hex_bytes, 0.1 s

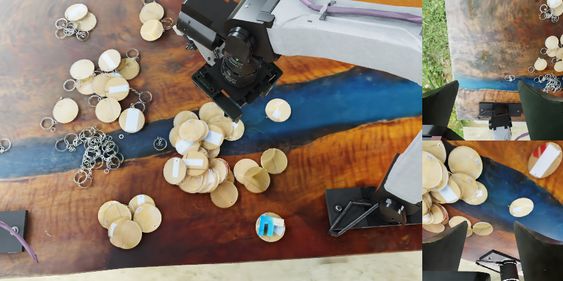R 65 636 298, -6 99 13, 72 -5 70, 67. L -502 403 349, -6 86 51, 100 2 8, 87. Camera 715, 0 94 34, 100 0 0

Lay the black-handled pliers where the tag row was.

93988B8547D485090138A800800800800800800000
